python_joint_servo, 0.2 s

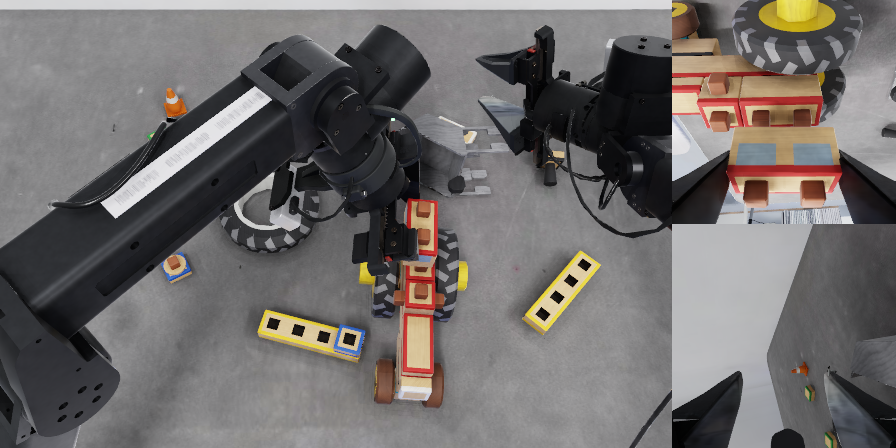R joints 4 102 70 7 -35 75, 496 -171 207, 71 62 -33, -25 -22 -94, 51. L joints -44 122 125 -72 20 -133, 308 -78 191, -1 -47 -88, 100 -7 3, 63. Camera -3 2 716, 51 0 -86, 1 -100 1
right.servo_j([0.066, 1.787, 1.226, 0.131, -0.612, 1.304])
right.gripper.move(0.051)
left.servo_j([-0.769, 2.130, 2.176, -1.255, 0.342, -2.322])
left.gripper.move(0.063)

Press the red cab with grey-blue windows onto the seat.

right.gripper.move(0.052)
left.servo_j([-0.768, 2.125, 2.149, -1.214, 0.361, -2.339])
left.gripper.move(0.023)
